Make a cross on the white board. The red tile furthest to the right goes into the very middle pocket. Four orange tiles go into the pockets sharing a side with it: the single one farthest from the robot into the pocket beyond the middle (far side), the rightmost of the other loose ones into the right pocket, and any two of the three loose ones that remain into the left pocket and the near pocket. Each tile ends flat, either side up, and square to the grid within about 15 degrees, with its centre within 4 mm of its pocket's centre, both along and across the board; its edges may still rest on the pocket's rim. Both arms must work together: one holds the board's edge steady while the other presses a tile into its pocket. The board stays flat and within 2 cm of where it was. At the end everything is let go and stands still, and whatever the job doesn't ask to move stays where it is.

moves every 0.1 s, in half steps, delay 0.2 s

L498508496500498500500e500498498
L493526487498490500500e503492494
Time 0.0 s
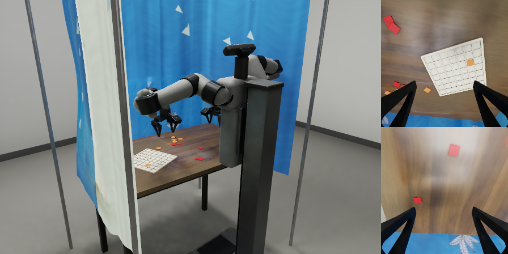C520 R538648657498600500434498575089e616562652 L469640599501600499426500432089e461575516

L483554474496480500500e507484487
L476576458496472502500e508476483
L466590447497468506500e510470479
L459594436499470512500e512464483
L452590431504476516500e512460485
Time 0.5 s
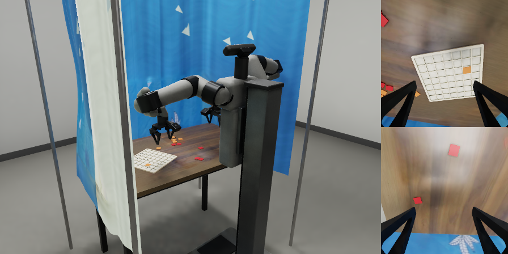C520 R538648657498600500434498575089e616562652 L464654594499600500440499420089e462571513

L450578425508482519500e511456489
L454564428510490519500e510456495
L459548434510496519500e508460499
L476536442508502515500e506468503
L485522455505504510500e504474504
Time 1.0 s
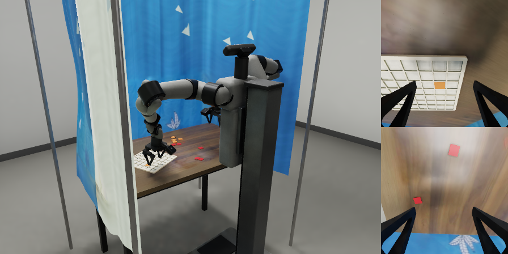C520 R538648657498600500434498575089e616562652 L453672581485599508452500412089e465564510

L491510473505504506500e502482504
L497502486e502490502
L499500492
L498498496
L498498496
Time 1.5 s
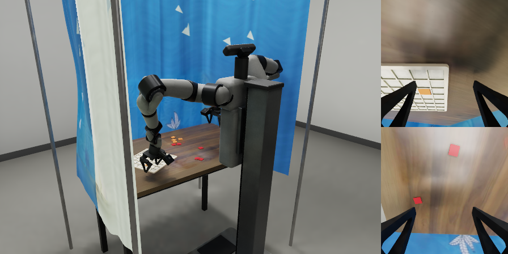C520 R538648657498600500434498575089e616562652 L451676574479597514450501413089e465559511

L498498496
L498498498
L496498500
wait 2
R502504500e500500500
R506514501498496500500e502498498
R510528503496492502500e504496496
R521542506494490503500e505492493
R529552509494490503500e507490491
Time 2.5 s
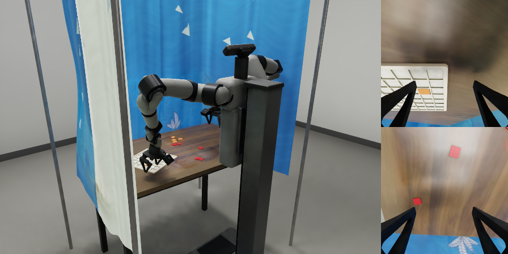C520 R538651657497600499431499572089e616562652 L451676574479597513450501413089e465559511

R535556506492490503500e509490491
R542558502488490505500e511490489
R550556499487492509500e513486487
R556552496487496511500e514486484
R558546494487498511500e512486485
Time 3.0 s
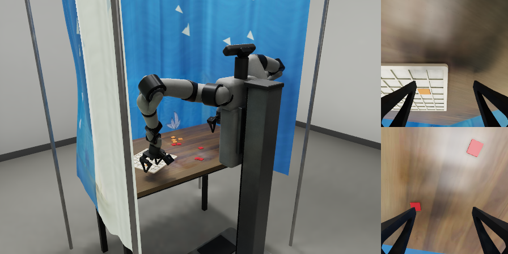C520 R546664656493599490424502565089e618560650 L451676574479597513450501413089e465559511

R556538494487498513500e511488487
R556528494489500513500e513488487
R552518495491502511500e511488487
R544512493491504509500e509490489
R532508497493504509500e507494491
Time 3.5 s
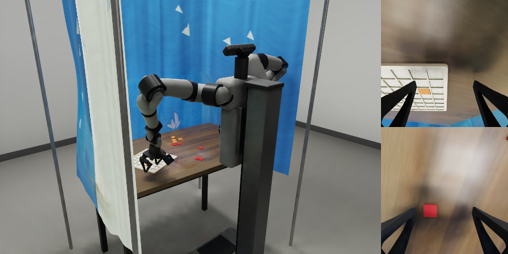C520 R561675652483596476422501562089e621558647 L451676574479597513450501413089e465559511

R516502502497504506500e506496495
R508500503e502496498
hold
hold
hold
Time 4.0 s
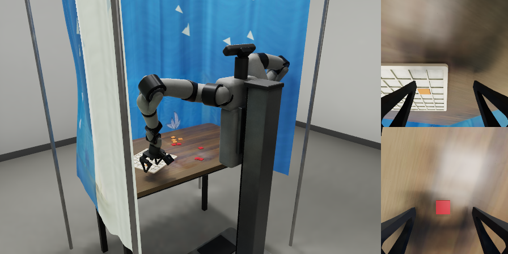C520 R566677652479594473423501564089e622557645 L451676574479597513450501413089e465559511

hold
hold
hold
hold
R502504498500500500460 L500502498500500500460
